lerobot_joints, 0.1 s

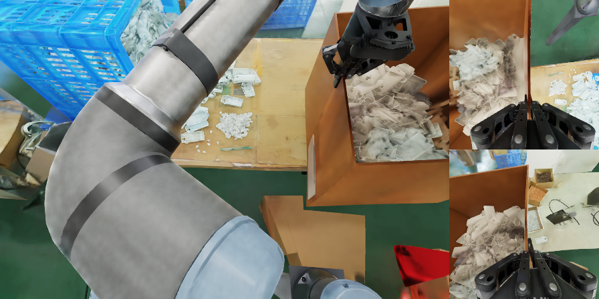R joints -116 -91 -89 -67 99 -20, 496 -595 386, 42 -3 -91, -8 -100 0, 5. L joints -124 -115 -52 -103 90 -209, 472 -227 375, -1 -1 -100, 9 100 -1, 5. Camera 74 2 754, 47 7 -88, 7 -100 -4
{"right_j1.pos": -116.1, "right_j2.pos": -91.1, "right_j3.pos": -89.2, "right_j4.pos": -66.5, "right_j5.pos": 98.7, "right_j6.pos": -19.8, "right_grip.pos": 6, "left_j1.pos": -123.7, "left_j2.pos": -114.7, "left_j3.pos": -52.3, "left_j4.pos": -103.2, "left_j5.pos": 89.7, "left_j6.pos": -209.0, "left_grip.pos": 6}

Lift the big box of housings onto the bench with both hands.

{"right_j1.pos": -104.6, "right_j2.pos": -97.8, "right_j3.pos": -84.3, "right_j4.pos": -62.8, "right_j5.pos": 94.9, "right_j6.pos": -12.0, "right_grip.pos": 0, "left_j1.pos": -114.6, "left_j2.pos": -117.0, "left_j3.pos": -51.4, "left_j4.pos": -101.0, "left_j5.pos": 89.4, "left_j6.pos": -202.8, "left_grip.pos": 0}
